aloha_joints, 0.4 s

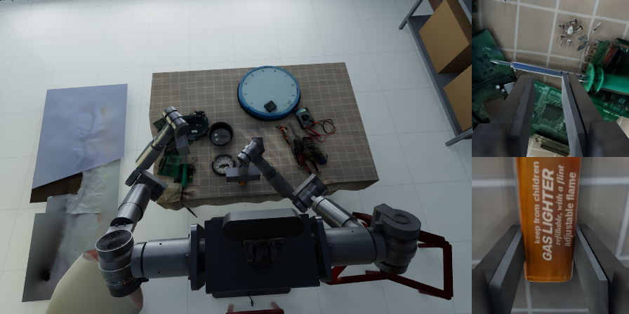R joints 136 -111 -125 -71 14 119 45, 336 14 13, 0 0 -100, 1 -100 0, 24. L joints -131 -84 133 -100 -37 124 24, 495 275 115, 0 0 -100, -98 -18 0, 15. Camera -8 48 1213, 37 -1 -93, -6 -100 -2
[-2.283, -1.474, 2.329, -1.752, -0.649, 2.164, 0.417, 0.19, 2.379, -1.945, -2.181, -1.246, 0.240, 2.085, 0.786, 0.30]

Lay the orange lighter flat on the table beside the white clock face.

[-2.283, -1.474, 2.329, -1.752, -0.649, 2.164, 0.417, 0.17, 2.380, -1.944, -2.182, -1.246, 0.241, 2.084, 0.786, 0.43]
